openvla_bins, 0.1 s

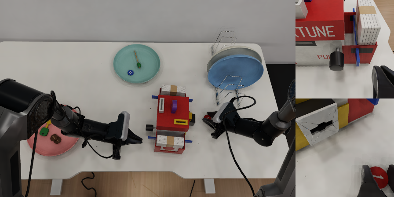R 234 74 908, -62 -15 77, 62 -70 36, 27. L -32 142 786, 84 30 46, -8 89 -44, 3. Camera 854, 2 -44 -90

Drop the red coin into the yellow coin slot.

128 124 121 128 128 128 53 128 128 128 128 128 128 7
